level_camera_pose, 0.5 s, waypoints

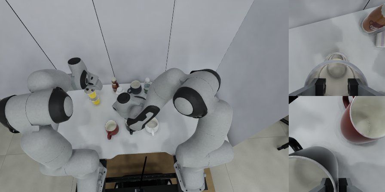R -140 997 442, -6 100 3, -79 -6 60, 6. L -399 922 630, 0 100 0, 98 0 -20, 29. Camera 1105, -2 85 53, 100 2 0
R465749361494600503421494560006 L400730408500600500598500480029

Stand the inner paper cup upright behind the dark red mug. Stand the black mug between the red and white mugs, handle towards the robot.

R466754359494600504417493556000 L400730408500600500598500480036
